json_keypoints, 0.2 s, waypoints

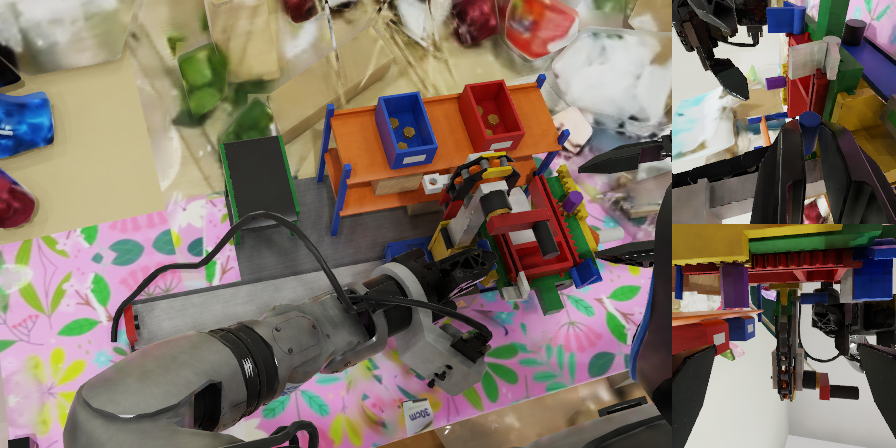R 241 -173 138, 24 90 -36, -97 26 0, 80. L 230 -66 105, 23 -94 -25, 1 26 -96, 10. Camera 20 194 715, 40 -21 -89, -28 -95 10
{"right": {"points": [211.8, -281.6, 180.8, 289.0, -186.3, 137.7, 192.6, -160.4, 138.0]}, "left": {"points": [202.2, 46.7, 135.9, 229.7, -62.2, 90.9, 229.3, -70.1, 120.0]}}

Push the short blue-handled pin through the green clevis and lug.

{"right": {"points": [211.7, -282.1, 181.1, 290.0, -187.3, 138.6, 193.0, -160.5, 138.8]}, "left": {"points": [211.1, 46.7, 136.4, 238.6, -63.3, 95.8, 238.5, -68.6, 115.1]}}
